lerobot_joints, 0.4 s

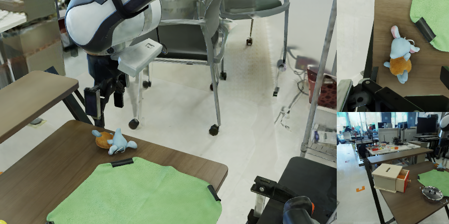R joints -18 65 8 -64 -9 128 -20, 743 -161 92, 0 1 -100, -20 98 1, 89. Camera 207 425 601, 46 -71 -54, -84 -54 0
{"j1.pos": -17.6, "j2.pos": 64.6, "j3.pos": 8.2, "j4.pos": -63.6, "j5.pos": -8.8, "j6.pos": 128.0, "j7.pos": -20.0, "grip.pos": 100}

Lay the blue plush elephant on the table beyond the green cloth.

{"j1.pos": -17.5, "j2.pos": 65.2, "j3.pos": 8.2, "j4.pos": -62.5, "j5.pos": -8.9, "j6.pos": 127.6, "j7.pos": -20.1, "grip.pos": 100}
